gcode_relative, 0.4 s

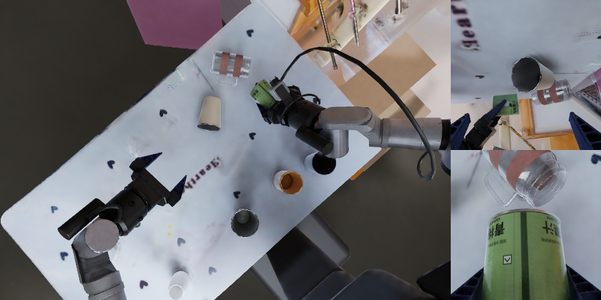R 486 -297 65, 74 5 -68, 7 -100 0, 73. L 502 71 149, 13 -68 -72, 99 10 9, 96. Camera 407 -54 930, 4 -3 -100, -65 -76 0

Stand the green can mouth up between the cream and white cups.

T1 G91 G1 X-4.4 Y11.0 Z12.5 A-0.1 B1.4 C-1.0 S31.7
T2 G91 G1 X0.1 Y0.4 Z0.1 A0.0 B0.0 C0.0 S96.1
